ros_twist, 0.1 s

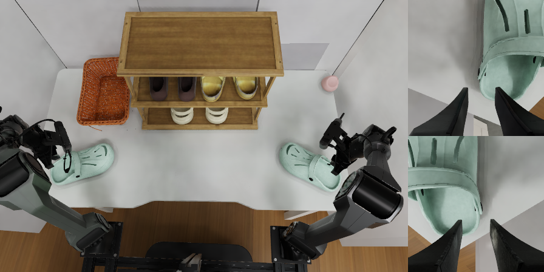R 267 -470 94, -1 2 -100, 81 -59 -2, 31. L 262 515 100, -1 1 -100, -86 -51 0, 33. Camera -25 -31 1021, 37 2 -93, 4 -100 -1

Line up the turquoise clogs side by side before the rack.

right_twist: {linear: {x: -0.002, y: 0.003, z: -0.092}, angular: {x: 0.00, y: 0.00, z: 0.00}}
right_gripper: {position: 0.033}
left_twist: {linear: {x: 0.000, y: -0.002, z: -0.093}, angular: {x: 0.00, y: 0.00, z: 0.03}}
left_gripper: {position: 0.034}
